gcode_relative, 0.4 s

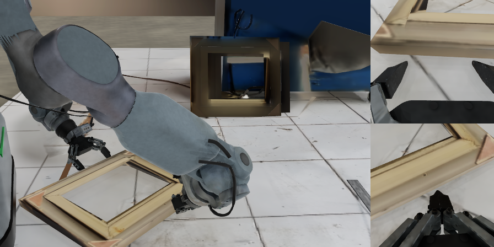R 411 -118 18, -7 67 -74, 100 10 -1, 0. L 281 206 3, 46 -71 -54, -84 -55 1, 101. Camera 115 -919 599, 34 86 -37, 93 -37 0

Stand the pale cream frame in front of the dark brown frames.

T1 G91 G1 X-3.0 Y5.5 Z0.9 A0.1 B0.2 C0.0 S0.0
T2 G91 G1 X2.7 Y-5.0 Z12.0 A-4.3 B7.5 C-1.6 S101.4
